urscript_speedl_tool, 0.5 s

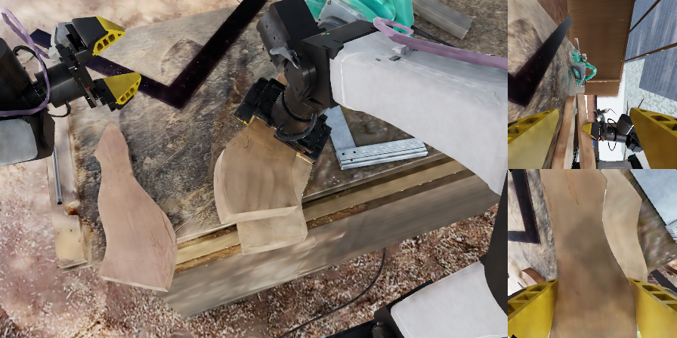R 41 498 340, -20 94 27, 86 30 -42, 83. L -201 449 455, 83 0 56, 0 -100 0, 93. Camera 595, 1 87 48, 100 -1 0

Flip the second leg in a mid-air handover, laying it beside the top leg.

speedl(in_tool([-0.001, -0.076, 0.028, 0.57, -0.22, 0.09]), a=5) # right
rq_move(141) # right
speedl(in_tool([0.000, 0.000, 0.000, 0.00, 0.00, 0.00]), a=5) # left
rq_move(0) # left
